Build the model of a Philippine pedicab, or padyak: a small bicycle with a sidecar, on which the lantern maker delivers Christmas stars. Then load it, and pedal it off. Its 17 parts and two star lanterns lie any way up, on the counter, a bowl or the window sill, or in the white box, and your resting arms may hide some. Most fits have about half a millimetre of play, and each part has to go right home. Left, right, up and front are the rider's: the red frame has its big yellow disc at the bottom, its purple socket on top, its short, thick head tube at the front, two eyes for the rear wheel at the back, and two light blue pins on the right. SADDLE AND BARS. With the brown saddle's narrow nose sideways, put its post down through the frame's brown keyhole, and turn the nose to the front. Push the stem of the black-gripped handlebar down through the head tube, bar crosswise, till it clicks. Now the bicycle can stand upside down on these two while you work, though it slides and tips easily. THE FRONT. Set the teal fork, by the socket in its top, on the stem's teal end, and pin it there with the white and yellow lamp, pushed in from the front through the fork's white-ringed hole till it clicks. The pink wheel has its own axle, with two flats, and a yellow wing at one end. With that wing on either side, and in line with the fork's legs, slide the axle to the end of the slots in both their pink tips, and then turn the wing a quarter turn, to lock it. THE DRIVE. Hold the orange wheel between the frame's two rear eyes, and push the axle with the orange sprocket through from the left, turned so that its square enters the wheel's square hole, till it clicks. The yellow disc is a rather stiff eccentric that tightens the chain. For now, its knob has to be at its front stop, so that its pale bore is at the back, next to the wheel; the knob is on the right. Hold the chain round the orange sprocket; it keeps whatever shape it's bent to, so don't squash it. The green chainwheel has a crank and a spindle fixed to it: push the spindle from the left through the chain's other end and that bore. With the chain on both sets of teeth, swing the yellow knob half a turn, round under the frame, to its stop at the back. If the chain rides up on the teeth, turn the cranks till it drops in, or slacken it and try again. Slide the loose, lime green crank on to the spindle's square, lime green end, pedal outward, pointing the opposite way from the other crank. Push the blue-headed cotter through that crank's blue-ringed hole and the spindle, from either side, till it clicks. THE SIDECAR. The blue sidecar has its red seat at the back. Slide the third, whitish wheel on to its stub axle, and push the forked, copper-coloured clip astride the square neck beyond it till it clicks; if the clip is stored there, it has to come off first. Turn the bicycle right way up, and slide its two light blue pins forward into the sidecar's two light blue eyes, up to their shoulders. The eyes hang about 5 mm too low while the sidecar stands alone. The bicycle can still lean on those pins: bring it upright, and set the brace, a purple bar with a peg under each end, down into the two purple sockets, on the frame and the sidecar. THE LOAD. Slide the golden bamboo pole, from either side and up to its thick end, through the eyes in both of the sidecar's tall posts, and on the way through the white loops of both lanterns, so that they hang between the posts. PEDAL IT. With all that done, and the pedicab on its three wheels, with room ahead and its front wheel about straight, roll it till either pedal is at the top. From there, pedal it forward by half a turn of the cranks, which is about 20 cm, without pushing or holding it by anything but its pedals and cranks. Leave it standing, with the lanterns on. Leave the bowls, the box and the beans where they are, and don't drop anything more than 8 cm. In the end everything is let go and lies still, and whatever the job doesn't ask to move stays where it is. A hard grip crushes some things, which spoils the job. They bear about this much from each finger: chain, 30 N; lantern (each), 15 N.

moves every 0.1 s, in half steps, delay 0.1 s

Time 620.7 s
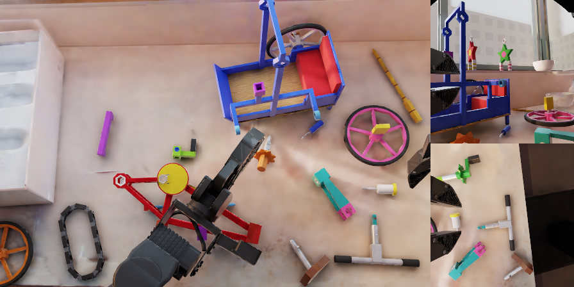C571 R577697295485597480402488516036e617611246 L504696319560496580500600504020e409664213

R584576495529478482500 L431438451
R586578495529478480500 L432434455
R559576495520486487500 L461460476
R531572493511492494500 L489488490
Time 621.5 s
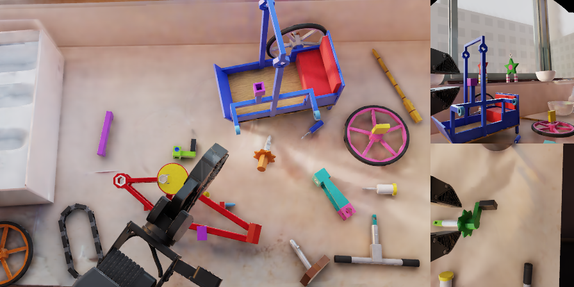C571 R595718295500600501400500499036e621613237 L491685311560496580501600504020e395656205

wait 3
R498512500
R498522500502498502500
R498524500
R499516496
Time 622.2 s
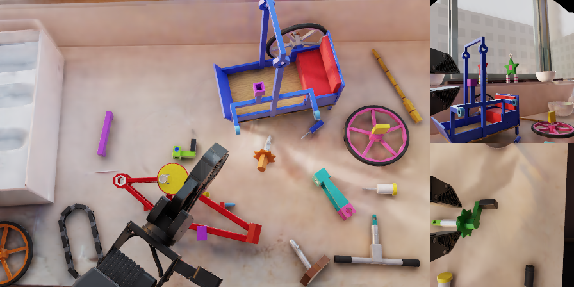C571 R595721295499600502400499498036e621614237 L491685311560496580501600504020e395656205

R498512498
R500514498
R500516498
R500518498
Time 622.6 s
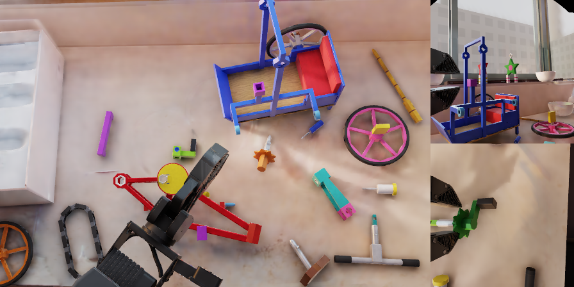C571 R595723295499600502400499498036e621615237 L491685311560496580501600504020e395656205

R498518498
R498510498500500502464
R500504498500500502464
R502502498500500500474
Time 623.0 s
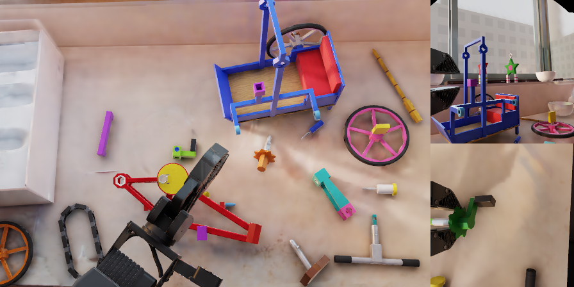C571 R594725295498600502400498498024e620616238 L491685311560496580501600504020e395656205

R502502498500500498479
R502502498500500498479
R502502498500500500479
R502502498
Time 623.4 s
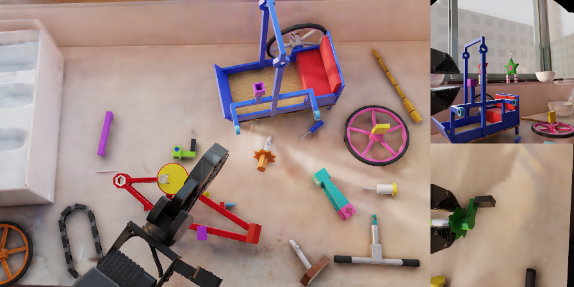C571 R594725295498600502400498497022e620616238 L491685311560496580501600504020e395656205

R502502498
hold
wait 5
R492462501
R481424503498498502490
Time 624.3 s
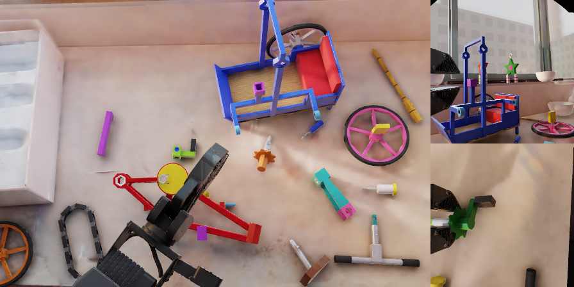C571 R594724294497600501400497498022e620616238 L491685311560496580501600504020e395656205

R429424526500490510490
R382444541500484516490
R355458536497478518490
R359462533500478516490
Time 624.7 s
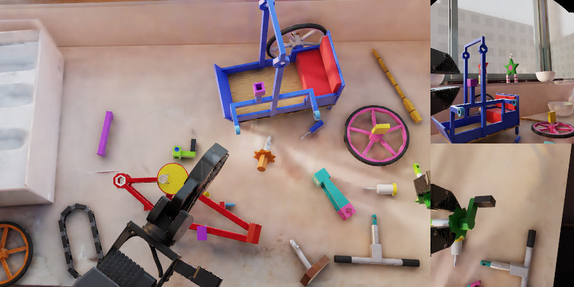C571 R577712298489599498401489490022e618615243 L491685311560496580501600504020e395656205

R359470525498478514490
R359474521496476514490
R356484514498474512490
R356490512499474508490
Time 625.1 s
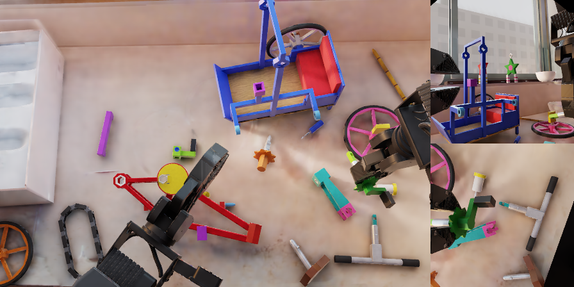C571 R548706302480598493406479475022e606619257 L491685311560496580501600504020e395656205

R354506504499470506490
R356518500499468506490
R362540491499468504490
R368556490502468500490
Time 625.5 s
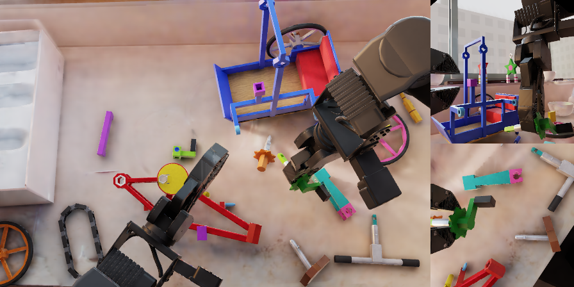C571 R519709303477597488414475456022e588623269 L491685311560496580501600504020e395656205

R413566487500478498490
R457572489498490500490
R491546495
R497514493e495496503
